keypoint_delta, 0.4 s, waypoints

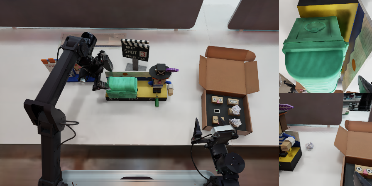R 276 706 247, -12 5 99, 99 2 12, 88. L -124 721 439, 46 89 0, 1 -1 100, 87. Camera 876, 1 89 46, 100 -1 0

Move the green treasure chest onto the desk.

R500500500 L554549496431524506440521497
